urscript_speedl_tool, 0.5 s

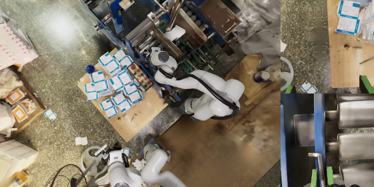R 76 1194 369, -21 96 21, 69 0 72, 15. L -200 991 -274, -35 89 30, 70 3 72, 88. Camera 1466, 0 100 8, 100 0 0

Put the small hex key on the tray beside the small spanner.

speedl(in_tool([-0.002, 0.001, 0.004, -0.01, 0.00, 0.00]), a=5) # right
rq_move(255) # right
speedl(in_tool([0.000, 0.000, 0.000, 0.00, 0.00, 0.00]), a=5) # left
rq_move(0) # left
